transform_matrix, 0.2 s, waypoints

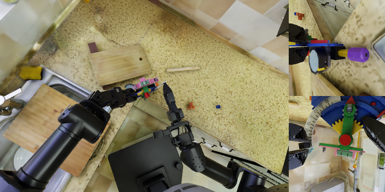R 458 -166 150, 100 -4 6, -5 8 100, 15. L 482 -29 84, 2 -70 -71, 100 2 1, 6. Camera 363 79 799, 13 -20 -97, -36 -92 14
right matrix: 0.049 -0.054 0.997 0.458 0.996 0.079 -0.045 -0.166 -0.077 0.995 0.058 0.150; gripper: 0.015
left matrix: -0.013 1.000 0.022 0.482 0.709 0.025 -0.704 -0.029 -0.705 0.006 -0.709 0.084; gripper: 0.006

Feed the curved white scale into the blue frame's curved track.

right matrix: 0.032 -0.049 0.998 0.457 0.999 0.046 -0.030 -0.154 -0.044 0.998 0.051 0.145; gripper: 0.000
left matrix: -0.022 1.000 0.019 0.480 0.714 0.030 -0.699 -0.029 -0.699 -0.002 -0.715 0.082; gripper: 0.000
